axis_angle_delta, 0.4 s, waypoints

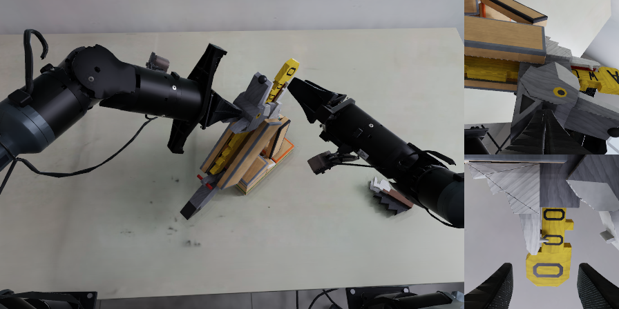R 340 -133 271, 74 68 -2, -46 52 71, 49. L 297 -14 276, 23 -75 -62, 58 -41 71, 0. Camera 4 0 717, 44 -3 -90, -2 -100 2

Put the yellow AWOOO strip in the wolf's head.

right position: -0.1 0.0 0.2; rotation: 0.71 -0.56 0.43 0.5; gripper: 5.1
left position: 0.0 0.0 0.0; rotation: -0.06 0.30 -0.95 0.1
